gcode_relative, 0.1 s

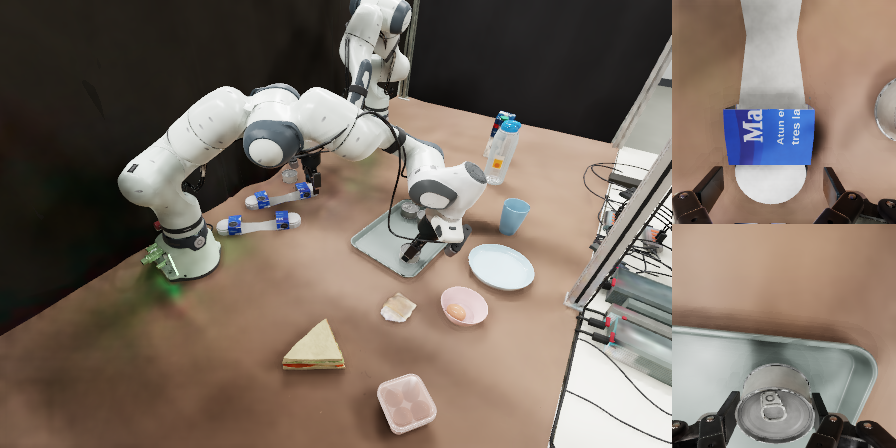R 526 -122 36, -35 -2 -94, 1 -100 2, 64. L 39 -9 22, -1 0 -100, -85 53 1, 87. Camera 807 -897 801, -46 62 -64, 81 59 0

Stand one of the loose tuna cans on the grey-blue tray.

T1 G91 G1 X-0.2 Y0.0 Z-0.4 A0.0 B0.0 C0.0 S24.0
